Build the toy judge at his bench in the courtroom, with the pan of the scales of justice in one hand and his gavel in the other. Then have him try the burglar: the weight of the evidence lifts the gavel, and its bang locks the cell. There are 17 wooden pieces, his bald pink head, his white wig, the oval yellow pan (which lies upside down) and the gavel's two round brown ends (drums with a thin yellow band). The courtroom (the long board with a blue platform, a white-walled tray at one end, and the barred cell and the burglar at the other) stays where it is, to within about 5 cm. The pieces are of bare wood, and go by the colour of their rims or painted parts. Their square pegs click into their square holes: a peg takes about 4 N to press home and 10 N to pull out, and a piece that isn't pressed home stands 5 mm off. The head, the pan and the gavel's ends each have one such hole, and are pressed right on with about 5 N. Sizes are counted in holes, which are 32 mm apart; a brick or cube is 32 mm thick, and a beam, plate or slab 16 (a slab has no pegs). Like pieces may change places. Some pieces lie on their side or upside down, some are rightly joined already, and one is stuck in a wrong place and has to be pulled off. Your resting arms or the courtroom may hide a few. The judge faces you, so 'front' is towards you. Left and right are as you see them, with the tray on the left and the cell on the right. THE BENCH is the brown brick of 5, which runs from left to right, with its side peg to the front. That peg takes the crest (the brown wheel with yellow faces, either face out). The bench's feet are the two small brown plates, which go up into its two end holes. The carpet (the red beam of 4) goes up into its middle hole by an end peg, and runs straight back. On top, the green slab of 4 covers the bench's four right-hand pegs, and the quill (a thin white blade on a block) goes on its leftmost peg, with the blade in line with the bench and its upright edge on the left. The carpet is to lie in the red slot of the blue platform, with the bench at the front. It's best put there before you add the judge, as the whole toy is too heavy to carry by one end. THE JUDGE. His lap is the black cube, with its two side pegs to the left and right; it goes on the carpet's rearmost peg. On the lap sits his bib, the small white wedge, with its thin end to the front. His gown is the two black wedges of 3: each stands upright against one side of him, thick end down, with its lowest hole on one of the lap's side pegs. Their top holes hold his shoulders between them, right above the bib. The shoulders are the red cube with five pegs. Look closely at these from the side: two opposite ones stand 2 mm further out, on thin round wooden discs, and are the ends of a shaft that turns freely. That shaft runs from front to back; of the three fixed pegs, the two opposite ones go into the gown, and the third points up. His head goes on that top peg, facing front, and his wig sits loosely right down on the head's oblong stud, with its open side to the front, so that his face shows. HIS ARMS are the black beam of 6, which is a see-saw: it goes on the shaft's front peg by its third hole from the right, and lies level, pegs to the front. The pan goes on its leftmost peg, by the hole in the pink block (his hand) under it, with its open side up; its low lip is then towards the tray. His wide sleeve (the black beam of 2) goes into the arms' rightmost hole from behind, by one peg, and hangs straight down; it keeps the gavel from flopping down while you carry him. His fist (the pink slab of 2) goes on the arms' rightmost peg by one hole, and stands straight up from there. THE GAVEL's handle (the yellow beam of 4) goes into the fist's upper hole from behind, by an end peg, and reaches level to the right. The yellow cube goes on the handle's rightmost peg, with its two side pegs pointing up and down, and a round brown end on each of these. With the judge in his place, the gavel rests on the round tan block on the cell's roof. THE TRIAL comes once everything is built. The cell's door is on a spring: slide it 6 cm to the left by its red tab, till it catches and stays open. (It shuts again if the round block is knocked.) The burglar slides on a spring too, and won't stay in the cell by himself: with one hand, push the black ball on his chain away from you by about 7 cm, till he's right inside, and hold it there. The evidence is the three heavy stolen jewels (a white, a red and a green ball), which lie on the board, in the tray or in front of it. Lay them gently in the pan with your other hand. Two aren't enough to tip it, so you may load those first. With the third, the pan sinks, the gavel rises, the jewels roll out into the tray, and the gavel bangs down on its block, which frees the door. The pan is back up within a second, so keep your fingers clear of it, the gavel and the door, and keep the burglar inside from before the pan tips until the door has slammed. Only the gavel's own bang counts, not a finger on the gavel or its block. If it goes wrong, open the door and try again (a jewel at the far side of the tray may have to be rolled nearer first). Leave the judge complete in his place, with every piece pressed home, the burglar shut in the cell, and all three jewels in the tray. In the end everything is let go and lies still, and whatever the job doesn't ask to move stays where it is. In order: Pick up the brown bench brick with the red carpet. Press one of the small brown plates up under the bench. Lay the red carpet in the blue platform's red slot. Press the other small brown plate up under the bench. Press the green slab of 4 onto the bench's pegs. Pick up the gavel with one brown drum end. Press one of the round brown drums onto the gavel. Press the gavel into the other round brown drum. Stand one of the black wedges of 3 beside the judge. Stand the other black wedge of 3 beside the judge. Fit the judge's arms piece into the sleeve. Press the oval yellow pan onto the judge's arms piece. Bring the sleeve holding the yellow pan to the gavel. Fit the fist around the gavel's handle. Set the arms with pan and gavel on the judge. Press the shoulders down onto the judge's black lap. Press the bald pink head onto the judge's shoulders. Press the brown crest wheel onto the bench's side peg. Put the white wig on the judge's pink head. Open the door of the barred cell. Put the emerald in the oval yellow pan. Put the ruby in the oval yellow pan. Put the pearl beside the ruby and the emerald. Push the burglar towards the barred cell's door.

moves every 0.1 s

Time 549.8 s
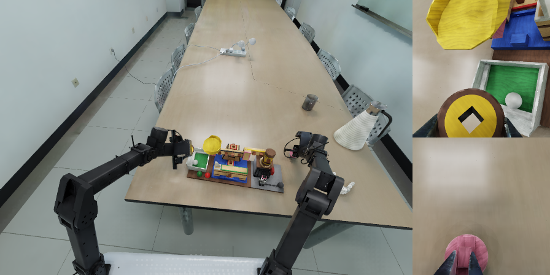C547 R627688404512571570599500483009 L484665385567557547503561421051

L513483469514513510490
L515483467515514510490
L512488469515513510490
L511490470515513510490
L511491472515513510490
